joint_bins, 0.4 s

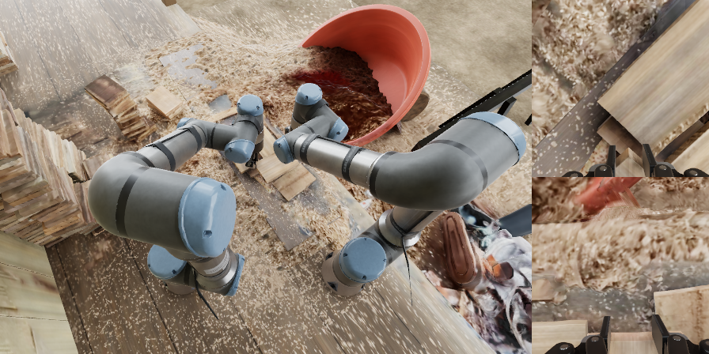R joints -54 -95 -123 -52 92 93, 437 -112 61, -1 3 -100, -84 -54 0, 41. L joints -102 -92 -125 -53 88 -90, 385 45 64, -1 -3 -100, 98 -21 0, 28. Camera -181 16 984, 48 -2 -88, 1 -100 2

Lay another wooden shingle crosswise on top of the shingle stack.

130 119 138 127 128 130 120 137 125 130 128 128 137 0
